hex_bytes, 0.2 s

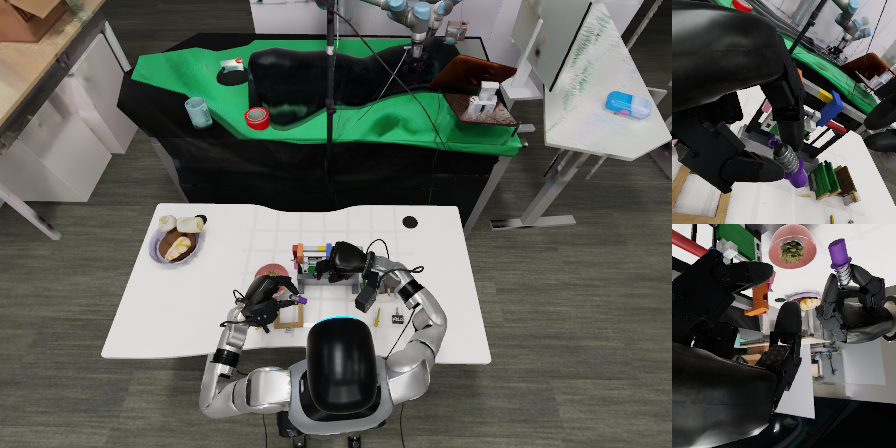R -36 887 436, -58 81 -6, -81 -58 2, 27, tips -9 70 128, 0 106 126, -44 50 62. L -125 932 398, 81 59 -5, -36 43 -83, 16, tips -14 -76 124, -13 -102 124, -52 -47 58. Camera 1138, -1 82 57, 100 1 0

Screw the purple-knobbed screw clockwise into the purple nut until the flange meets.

85A7C57CE6C98FF8AAAB68008008008008008008008008008B67D97E68DF981800FFF800800800800800800800800800
